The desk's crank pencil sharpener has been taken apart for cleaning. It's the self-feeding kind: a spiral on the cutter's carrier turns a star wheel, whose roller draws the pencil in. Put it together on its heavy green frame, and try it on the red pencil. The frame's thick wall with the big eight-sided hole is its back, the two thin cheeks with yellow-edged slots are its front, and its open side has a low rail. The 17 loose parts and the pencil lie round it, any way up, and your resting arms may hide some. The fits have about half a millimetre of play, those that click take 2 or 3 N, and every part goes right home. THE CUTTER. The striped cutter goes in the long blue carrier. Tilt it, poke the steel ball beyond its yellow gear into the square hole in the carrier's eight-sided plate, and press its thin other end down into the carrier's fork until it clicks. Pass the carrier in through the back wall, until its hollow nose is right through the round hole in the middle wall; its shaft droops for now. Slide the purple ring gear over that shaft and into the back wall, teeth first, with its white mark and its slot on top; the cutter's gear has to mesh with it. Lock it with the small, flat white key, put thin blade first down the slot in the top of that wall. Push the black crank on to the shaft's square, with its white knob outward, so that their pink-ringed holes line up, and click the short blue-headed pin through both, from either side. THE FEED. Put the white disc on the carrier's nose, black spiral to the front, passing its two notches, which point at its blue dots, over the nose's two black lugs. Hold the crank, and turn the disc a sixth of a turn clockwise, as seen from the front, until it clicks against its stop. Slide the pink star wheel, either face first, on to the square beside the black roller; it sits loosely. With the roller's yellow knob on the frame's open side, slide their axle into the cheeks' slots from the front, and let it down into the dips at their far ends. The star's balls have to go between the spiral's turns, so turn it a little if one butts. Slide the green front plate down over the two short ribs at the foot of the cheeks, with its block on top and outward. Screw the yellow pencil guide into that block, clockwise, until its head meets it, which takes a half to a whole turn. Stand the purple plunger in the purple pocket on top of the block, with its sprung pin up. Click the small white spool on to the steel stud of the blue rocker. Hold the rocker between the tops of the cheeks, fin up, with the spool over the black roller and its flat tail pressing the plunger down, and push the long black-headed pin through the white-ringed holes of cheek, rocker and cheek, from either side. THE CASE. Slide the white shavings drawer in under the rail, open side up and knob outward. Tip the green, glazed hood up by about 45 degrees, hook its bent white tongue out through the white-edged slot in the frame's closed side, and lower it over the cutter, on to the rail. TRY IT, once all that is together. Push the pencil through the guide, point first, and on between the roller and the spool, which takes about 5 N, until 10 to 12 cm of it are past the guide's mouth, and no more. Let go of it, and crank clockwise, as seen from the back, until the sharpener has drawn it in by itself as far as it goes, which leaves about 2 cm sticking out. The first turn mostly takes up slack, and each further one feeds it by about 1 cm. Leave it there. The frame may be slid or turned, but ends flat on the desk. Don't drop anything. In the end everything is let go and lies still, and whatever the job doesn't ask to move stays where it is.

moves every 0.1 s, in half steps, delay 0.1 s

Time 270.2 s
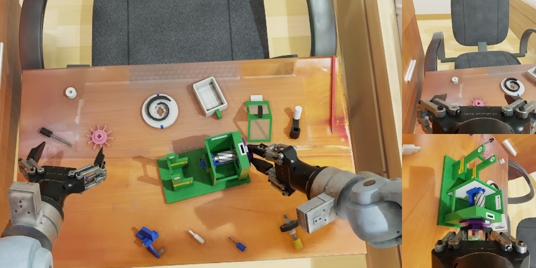C572 R524759326442564550482430569026e624640274 L446742327510560579599498489103e438686178

R496498498
R496498498
R496498498
R496500498
R496500498
R496500498
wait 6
R498500500500498502514
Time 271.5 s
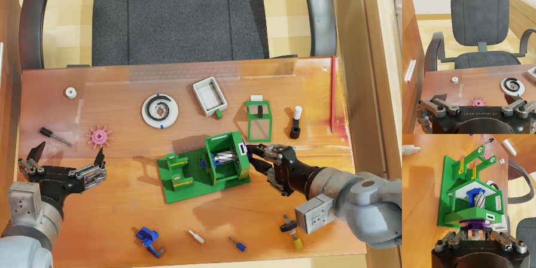C572 R524759326442564550482430569026e623640274 L446742327510560579599498489103e438686178

R498500500500498502513
R498500500500498500510
hold
hold
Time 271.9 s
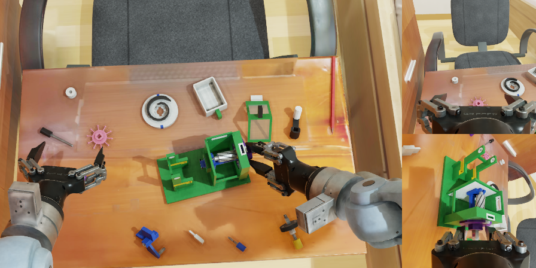C572 R524759326442564550482430569037e624640274 L446742327510560579599498489103e438686178

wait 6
R503486486
R505472474
R510460463496504504500
R514458459494506508500
